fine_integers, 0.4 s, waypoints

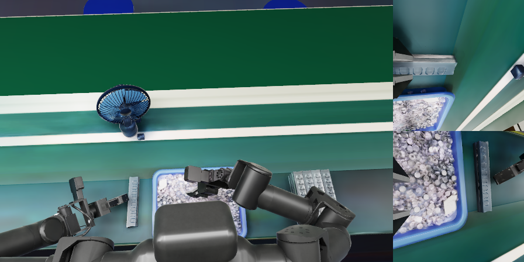R 273 0 84, 6 60 -80, 100 -10 0, 37. L 249 252 44, 41 -70 -58, -1 -64 77, 19. Camera 18 -2 1214, 39 -2 -92, -4 -100 1
27323,-33,8358,-19490,-17689,-6534,3695,24872,25214,4435,22264,2131,4887,1894

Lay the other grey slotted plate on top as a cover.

27337,-28,8376,-19500,-17695,-6548,3832,24583,26825,6643,22277,2163,4788,4828
